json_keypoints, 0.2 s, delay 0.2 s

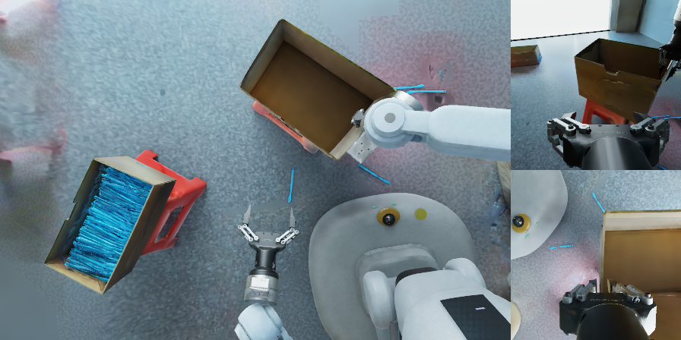R 449 67 477, -1 0 -100, 77 64 -1, 20. L 300 339 557, 78 -21 -58, -25 -97 1, 104. Camera 478 250 1515, -9 11 -99, -19 -98 -10
{"right": {"points": [449.5, 67.7, 597.2, 433.3, 54.3, 477.4, 464.2, 80.1, 477.1]}, "left": {"points": [205.5, 364.0, 627.0, 284.1, 279.2, 557.3, 315.2, 398.9, 556.4]}}

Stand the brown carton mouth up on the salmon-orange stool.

{"right": {"points": [449.0, 68.1, 598.4, 440.9, 61.7, 478.5, 456.3, 74.4, 478.4]}}
